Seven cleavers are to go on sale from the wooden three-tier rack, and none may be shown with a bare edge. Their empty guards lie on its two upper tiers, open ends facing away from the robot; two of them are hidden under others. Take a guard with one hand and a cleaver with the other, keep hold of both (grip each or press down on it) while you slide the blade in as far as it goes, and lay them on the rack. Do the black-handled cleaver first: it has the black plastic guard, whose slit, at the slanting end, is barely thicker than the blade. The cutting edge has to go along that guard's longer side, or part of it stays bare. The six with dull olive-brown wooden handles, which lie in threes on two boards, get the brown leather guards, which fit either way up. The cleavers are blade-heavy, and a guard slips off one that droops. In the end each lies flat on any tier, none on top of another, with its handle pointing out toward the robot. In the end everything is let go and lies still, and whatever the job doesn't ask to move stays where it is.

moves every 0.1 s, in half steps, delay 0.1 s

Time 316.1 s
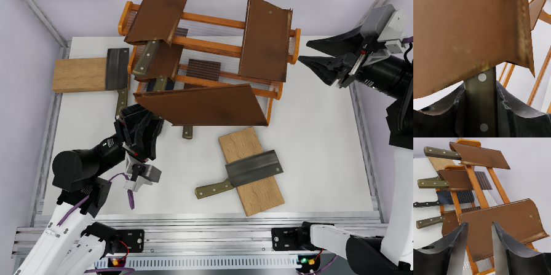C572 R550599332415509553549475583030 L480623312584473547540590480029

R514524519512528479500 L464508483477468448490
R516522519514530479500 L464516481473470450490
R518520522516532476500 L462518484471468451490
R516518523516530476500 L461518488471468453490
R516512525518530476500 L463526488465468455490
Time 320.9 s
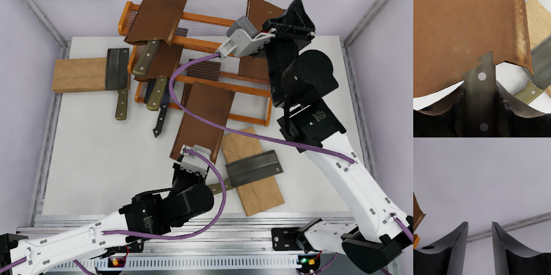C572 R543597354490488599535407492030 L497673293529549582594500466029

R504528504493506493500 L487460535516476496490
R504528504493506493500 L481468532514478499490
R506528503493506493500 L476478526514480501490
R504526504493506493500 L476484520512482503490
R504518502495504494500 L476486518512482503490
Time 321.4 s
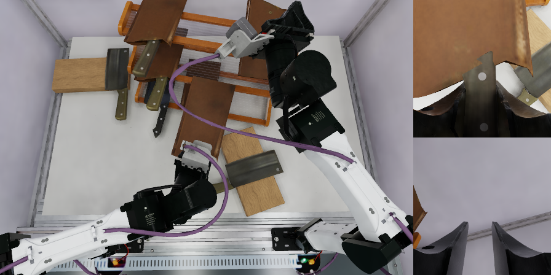C572 R543599354491489599534406493030 L498669295528547584595497469029

R504510500498504496500 L478486518512482503490
R502510500 L476486518513484505490
R502510500 L478486518513484505490
R502508500 L478486518513484505490
R502508500 L478486518513484505490
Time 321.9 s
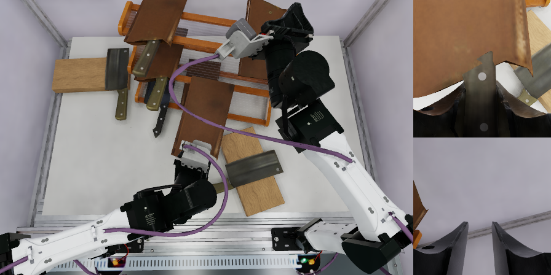C572 R544600354492490599533406493030 L498669295528547584595497470029

R502508500 L478486518513484505490
R502508500 L478486518513484505490
R500508500 L478486518513484505490
R500508500 L479486516511486505490
R500504500 L481488514510488503490
L485488510508490503490
L487492507506492501490
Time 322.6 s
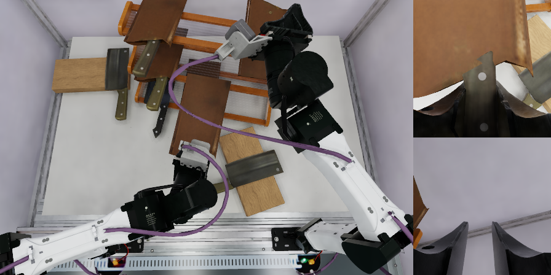C572 R544600354493490599533406493030 L497669297524545586596499473029

L489492507506494501490
L490494505504494502490
L490494505504494502490
L490494505504494502490
L490494505504494502490
L490494505504494502490
L492494505504494502490
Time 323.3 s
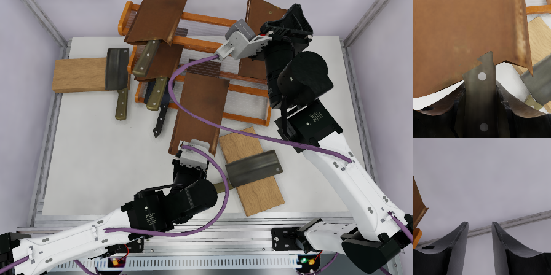C572 R544600354493490599532406493030 L496668297523544587597500475029

L492494505
L492496505
L494496503
L494498503
L494498503
L489496531496494504490
L484494558489492507490
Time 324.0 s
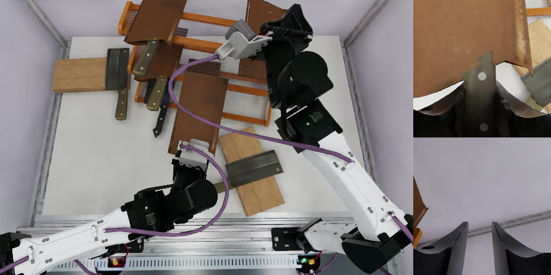C572 R544600354493491599532406493030 L496668297522544587597499475029

L488494578489494507490
L499500574491500507490
L514510557493510507490
L527512552494516505490
L532506561494516501490
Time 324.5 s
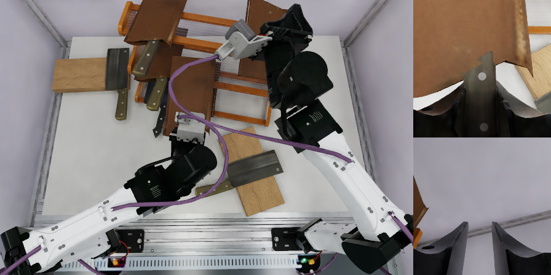C572 R544600354493491599532406493030 L493667312512548587599502485029

L533498571494514499490
L536492581496512496490
L539492587496512496490
L537492569496514496490
L537492569496514496490
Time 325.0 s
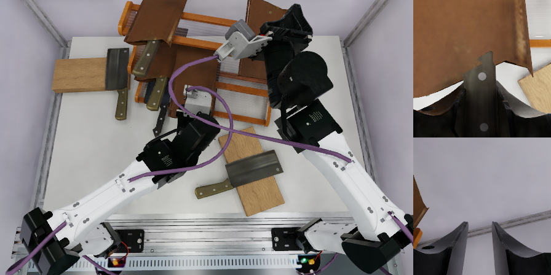C572 R544601354493491599532406493030 L496669328511553584599504485029

L535488571495514494490
L532486561497514494490
L529492568498514496490
L527498568498514498490
L529496549500514498490
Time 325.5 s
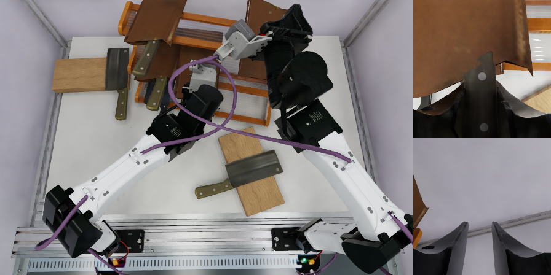C572 R544601354493491599532406493030 L499669342512555583599502484029

L527502546500514496490
L524506538498514496490
L528510535498512496490
L526516536498512496490
L520528518494512497490
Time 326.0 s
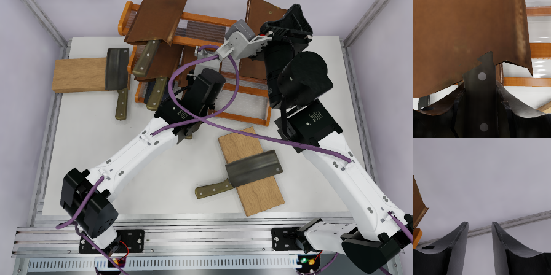C572 R544601354493491599532406493030 L501673350512557582599503484029

L519530506494512497490
L518516502495512494490
L518510500497510494490
L518510500497510492490
L516514500495510494490
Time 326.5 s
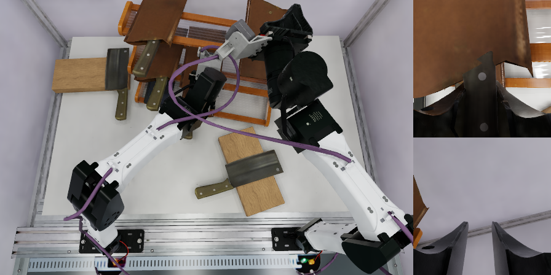C572 R544601354493491599532406493030 L501678352512560579598504483029

L516514500495510494490
L514514497495510494490
L511512491493510495490
L511512487491510495490
L511514485489510495490
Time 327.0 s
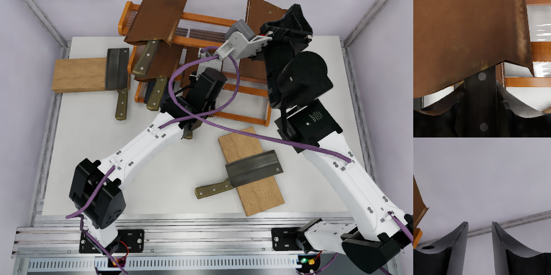C572 R544601354493491599532406493030 L501680352512562578598504482029

L511512485490510497490
L511512485492510497490
L511512485492510497490
L511512487492510497490
L511512487492510497490
L511512485492510497490
L511512485492510497490
L511512487492510497490
L511512487492510497490
L511512487492510497490
L511512487492510497490
L511512485492510497490
L511512487492510497490
R508502499 L507508489494506497523
R516504498500504498500 L505506493496504498523
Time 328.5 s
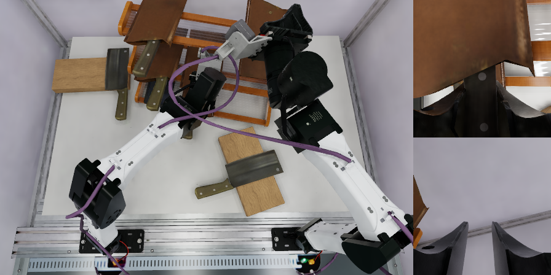C572 R544601354493491599532406493030 L501681352512562577598503481029

R528506497500506498500 L501502494498502500521
R540502494500510500500 L497502492498500504500
R551498489502512500500 L494488478
R563492484506516501500 L493472467
R568488475508518501500 L489452449
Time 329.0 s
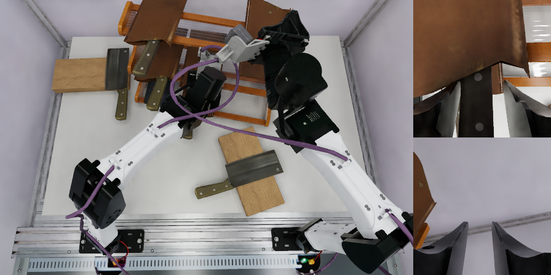C572 R545607356495495600529404497030 L502680352513562577598503481050

R569480469510518503500 L481430433
R555464468515514505500 L486436435
R553464467515514505500 L484436423
R549470465514514503500 L482450417492500503500
R545476467512514503500 L480474420489500507500
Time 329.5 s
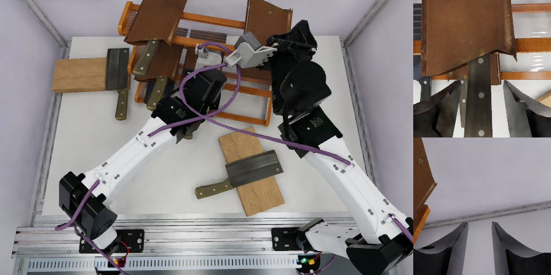C572 R552611353501497600526404497030 L501667346514558580598502482050

R542484462512516501500 L479474410487500507500
R538486458514516501500 L477472404489500507500
R534484460514514501500 L477480414489500507500
R521490452514514499500 L456480422490498505500
R508492443514512499500 L433486430492496505500
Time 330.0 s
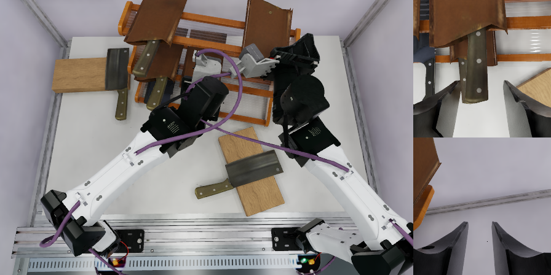C572 R556617350509497600522403495030 L500658335515559580598501481050

R495504432514510497500 L406498443493494507500
R493506432514512497500 L391514450493494509500
R500496442514512499500 L398528466491494511500
R501492446514512501500 L400540480491496511500
R501494446514512501500 L410546487491500511500
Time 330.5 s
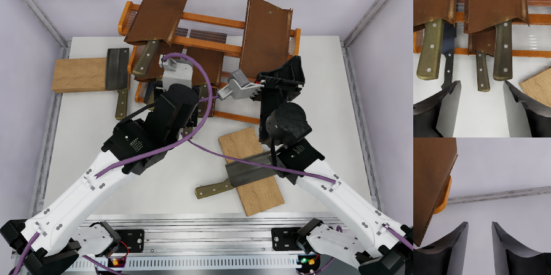C572 R550626340511496599514401495030 L483649329511554583599498487050

R496498442512510501500 L408552489491502509500
R502490456512508503500 L437544488491504507500
R502490458510510503500 L441542492492506505500
R502492458510510503500 L443546497494508505500
R491504451508508501500 L426558501494506505500
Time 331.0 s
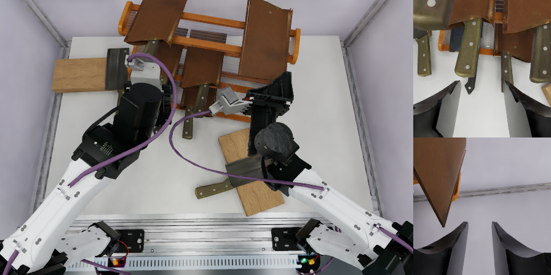C572 R546630333514494599510401493030 L468650330507552585600499492050

R494500462508506501500 L440556498492506505500
R496502464506508501500 L450552503494508505500
R495504468506508501500 L455554508496510502500
R484516463504506500500 L439566514496508502500
R487514473 L450564507494508503500
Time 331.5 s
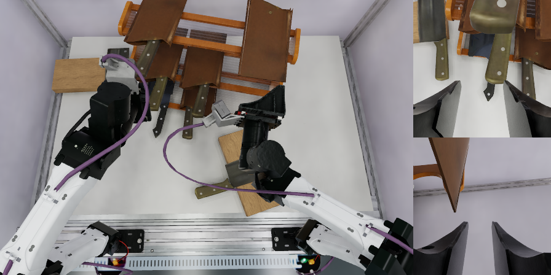C572 R543633326515492599507401491030 L455653334503550587600499496050

R488516479502506498500 L459562512496510502500
R490516481502506498500 L468562517498512500500
R484520475502504496500 L456574526498510500500
R486518481 L464570518494508501500
R491512487 L474574525496510500500
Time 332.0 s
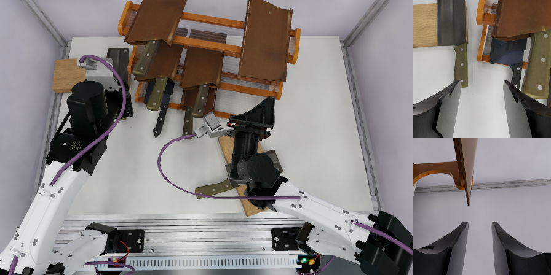C572 R538639322515493599503400492030 L441658339499546589600500501050

R493510493502504500500 L483584534494512499500
R489514493 L476604543492510499500
R489512493 L479600530488508499500
R492510501500502498500 L487600531490508499500
R497504508 L493594535494510499500
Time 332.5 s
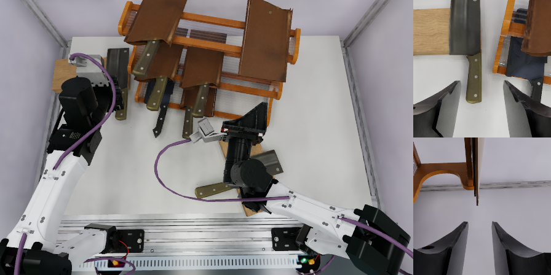C572 R535642321516493598500400493030 L433666347497544590600499504050

R495504515502502498500 L486602546494508499500
R495502515 L489598531490508499500
R501492528 L495602531490508499500
R508482541 L499598532492508499500
R511476555505500506500 L496606543492508499500
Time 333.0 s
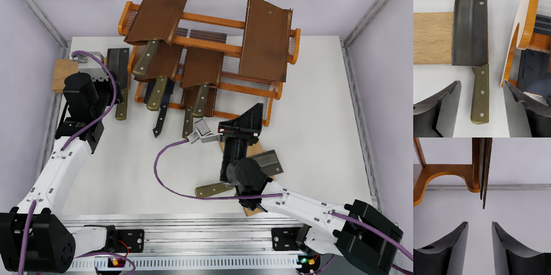C572 R534645322517494598497400494030 L428674357496542591600499505050

R502476546505496506500 L499600526488508499500
R494478545505494506500 L502594524488508499500
R492482541502492504500 L510574523492508499500
R492480545502492504500 L513568527494508499500
R496480541505494506500 L512566523492508497500
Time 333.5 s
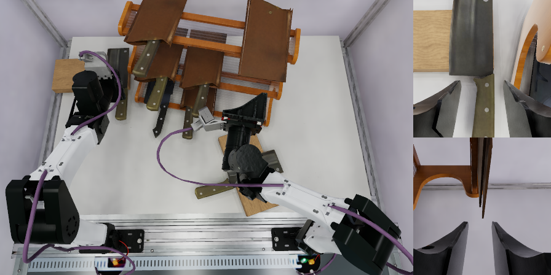C572 R536644329519493598497400494030 L426687365495544590600499507050

R496480537505494506500 L511558513492508497500
R491482533505492506500 L512548503492508497500
R493480531505492506500 L512544497492508497500
R495478529505494506500 L512546495490508497500
R497478526505494506500 L511548491488508497500
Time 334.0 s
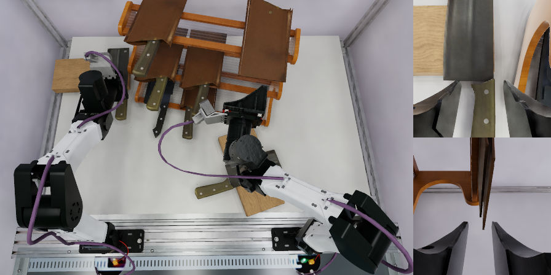C572 R537644334518494598497400494030 L426693368495545589600499507050

R495480527505494506500 L511550491486508497500
R497480526503496506500 L511550489486508497500
R497480526505496506500 L511550489486508497500
R496480520505496506500 L511548487486508497500
R496482517505496506500 L513542487488508497500
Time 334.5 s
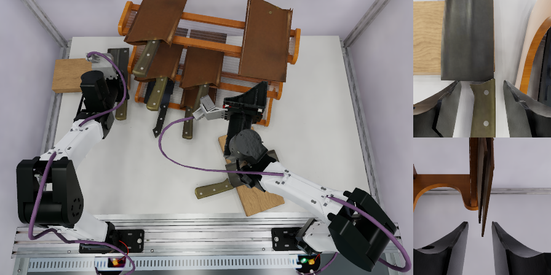C572 R537644336518494598497400494030 L426695368495547588600499507050

R495482513505496506500 L511538487488508497500
R495480513505496508500 L513536487490508497500
R497480512505496508500 L511536487490508497500
R497480512505496508500 L511536485490508497500
R497480512505496506500 L511538485490508497500
R497478512505496506500 L513538485490508497500
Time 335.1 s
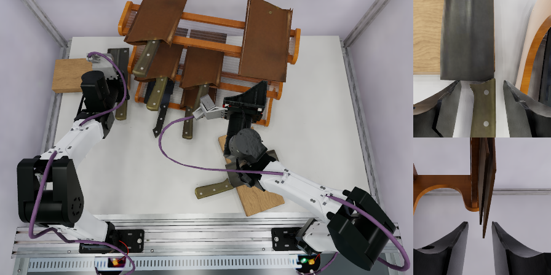C572 R537644337518494598497400495030 L426696368494547588600499507050

R497478512505496506500 L513538485490508497500
R497478512505496506500 L513538485488508497500
R497478512505496506500 L513538485488508497500
R497478510505496506500 L513538485488508497500
R499482508505496506500 L513538485488508497500
R498490504502496504500 L513538485488508497500
R498494502 L513538485488508497500
R500494502 L511538485488508497500
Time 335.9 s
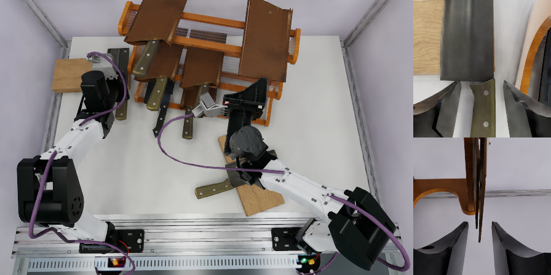C572 R537642338517493598498400493030 L426696368495547588600499506050

R500494502 L509534485490506499500
R502492502 L505526485492504499500
R502492502 L503518488494502501500
R502492502 L501518488494502501500
R502492500 L501518486494502501500
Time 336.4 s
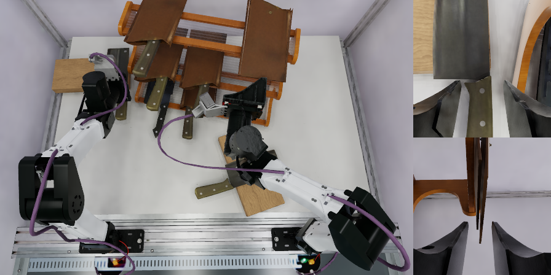C572 R536643338516493598498400494030 L428698368498549587600498503050

R502492500 L501518488494502501500
R502492500 L501518486494502501500
R502492500 L499518488494502501500
R502492500 L499518486494502501500
R502492500 L499518486494500501500
R502492500 L501518486494500501500
R502492500 L501518486494500501500
R502494498 L501518488494500501500
R502494498 L501518486494500501500
R502496498 L501518488494500501500
R502496498 L501518488494500501500
R503494506502502502500 L500548480486500501500
R501492514 L499578474480500500500
R502492516 L499584472478500500500
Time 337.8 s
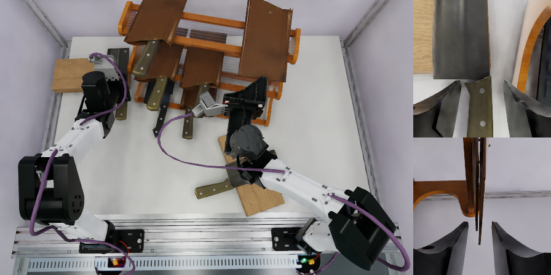C572 R537641339516492598500400492030 L427700368498550587600498503050

R500498518 L499594470476500500500
R496510520 L497590470476500500500
R492516521498500498500 L497578472480500500500
R492516521 L497572472480500500500
R492516517498498498494 L497558474484500500500
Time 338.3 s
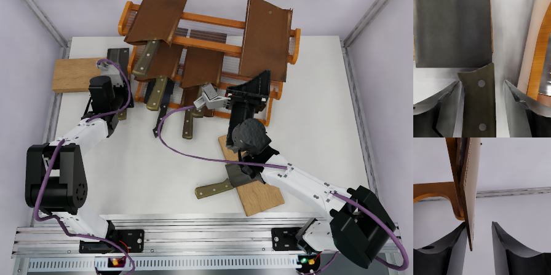C572 R538639341518491598501400491030 L427712366498558581600498503050

R493514511498498498494 L499548474486500501500
R493514509498500498471 L500538476488500501487
R493514507498500496475 L500532478490500501487
R493514507498500496485 L500528478492500501490
R492514505498500496495 L500528478492500501500
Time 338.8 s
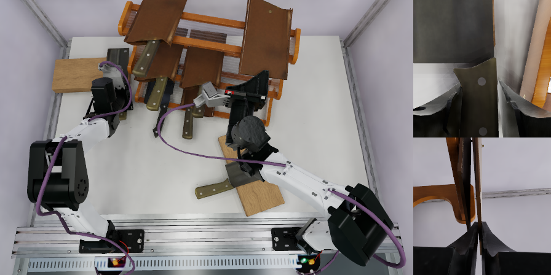C572 R538639343517491598502400491005 L427715365498561579600498503037

R492514505 L500528478492500501500
R492512505 L500528478492500501500
R492514505 L500528478492500501500
R492512505 L500528478490500501462
R492514505 L500528478488500501462
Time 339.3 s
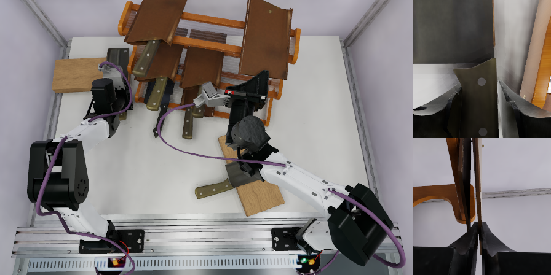C572 R538639343517491598502400491005 L427715365499560580600498503034

R492512505 L498526478488500501469
R492512505 L498526478488500501469
R492512505 L498528478488500501469
R492504505 L498526478488500501490
R492494503500500496496 L498528478488500501490
R491480493502500496496 L498512484492500501490
R492468483 L497498492498500502490
R493462469 L496468498506500501490
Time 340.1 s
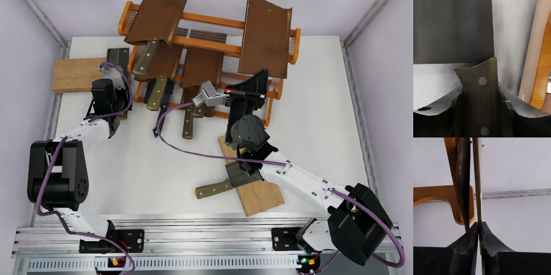C572 R537638343517491598501400491005 L428715365499559580600498503032

R494454454 L496440504514500503490
R494448442 L495410513522500502490
R502442440504500504496 L495382515528500503490
R507446445503500506496 L496352520536500502490
R510462461 L495356527538498502490
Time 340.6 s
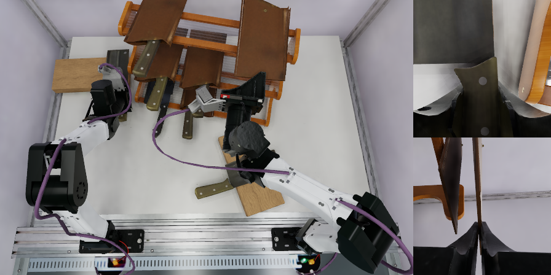C572 R534632336514491599501400490005 L428714363499561579600498503032

R509472467500502504496 L496346537545498504490
R508484477 L496362541542500502490
R506480475499498506496 L497350532544500502490
R508480477501498508496 L497358532540500502490
R507470473501494512496 L497334526545498504490
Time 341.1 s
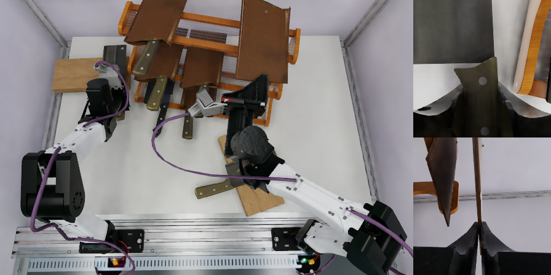C572 R534630334513492599500400492005 L427708362499557582600498503032

R506472477501496512496 L497342530545498504490
R502478482501496508496 L497358530542500502490
R500478482501494508496 L497360528540500502490
R500476480499488512496 L482352524543500508490
R500474480501490512496 L482356524541500508490
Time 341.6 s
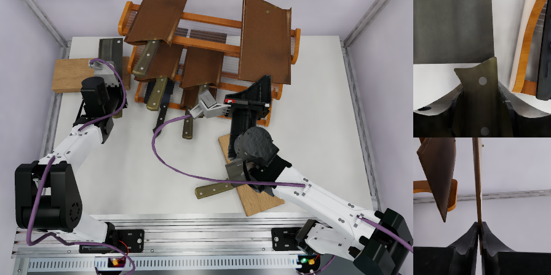C572 R535628332512494599504400494005 L427700362499553585600498502032

R500474482503490512496 L482360526543500506490
R498470482502486516496 L472346525545502508490
R495478486499488512496 L478360524543502508490
R497474486498482516496 L466342521548506513490
R497474488500486516496 L476350522545504512490
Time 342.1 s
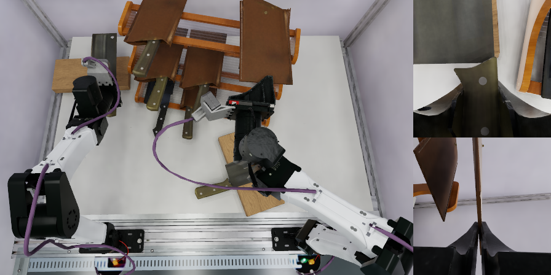C572 R536625331506496600510401496005 L423693361497549587600501503032

R499472488498482518496 L470334521550508515490
R499478490499488514496 L478348522545508512490
R501482492499490512496 L482354524545508512490
R503478492498486516496 L476338524550510517490
R503480494499488514496 L484346524548510515490
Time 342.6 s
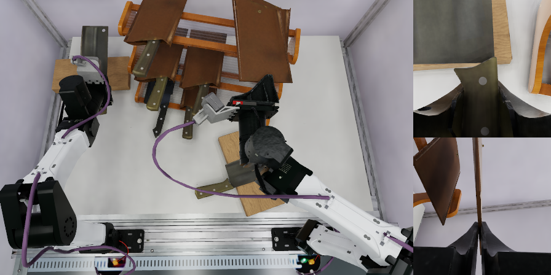C572 R535624330498499600516401500005 L418687361497545589600506500032

R507478493501492512496 L488348525546508514490
R507480491503496510496 L494354525545506510490
R505478493499490514496 L486334525550508515490
R506478495501492514496 L486338525550508513490
R509474493503494512496 L486338525550506513490
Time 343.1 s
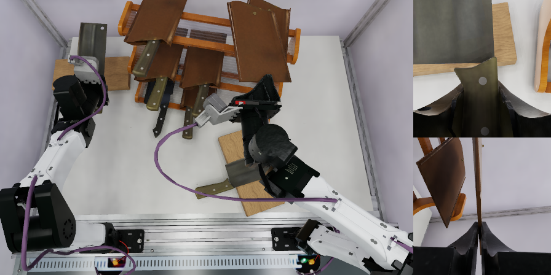C572 R535623330494502600520402503005 L416685361499543590600509497032

R509476491505498512496 L493342527549504509490
R507480491505498508496 L499350528547504507490
R507482493505500508496 L501352528547504507490
R507480493505500506496 L501352528547504507490
R509478493505500508496 L501352528545504508490
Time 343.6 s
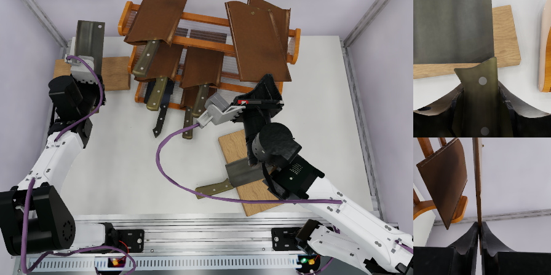C572 R535623330491503600522403504005 L415683361499542591599511496032

R509478493505500508496 L499352528545504508490
R509478493507502507496 L499352528547504507490
R509476493507502507496 L499352528547504507490
R509476493507502507496 L499352528547502507490
R509476493507502507496 L499352528547502505490
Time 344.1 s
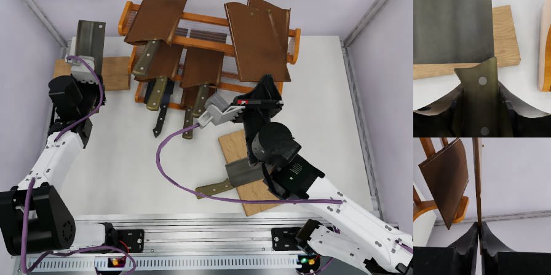C572 R535623330491503600522403505005 L415683361499542591599511495032

R509476493507502507496 L499352528547502505490
R500500500500500500496 L500500500500500500490
hold
L500496502
L499476510508500501490
L498460516514500503490
L497466514512500501490
L499476510510500501490
